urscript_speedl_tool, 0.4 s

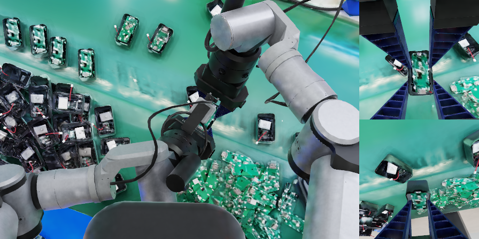R 72 1045 239, -16 94 -29, 82 -4 -58, 31. L 51 1068 212, 37 77 52, 82 0 -58, 42. Camera 1142, 0 98 21, 100 0 0

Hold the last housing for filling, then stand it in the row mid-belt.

speedl(in_tool([-0.010, 0.010, -0.042, 0.00, 0.00, 0.00]), a=5) # right
rq_move(181) # right
speedl(in_tool([0.001, 0.001, 0.000, 0.00, 0.00, 0.00]), a=5) # left
rq_move(255) # left
